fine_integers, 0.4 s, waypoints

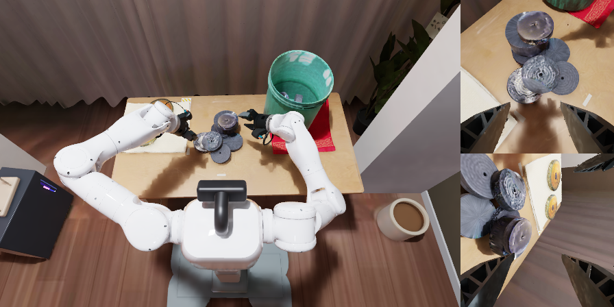R 526 -73 219, 48 71 -50, 18 48 86, 57. L 471 154 201, 30 -36 -88, -77 -64 0, 58. Camera -191 -34 1238, 47 1 -88, 0 -100 -2
52554,-7303,21920,5823,23900,13228,5720,47119,15395,20083,25896,-12179,6429,5773

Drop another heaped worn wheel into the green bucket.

51509,1551,8443,1230,25911,12376,5880,47114,15393,20080,25904,-12190,6424,5842
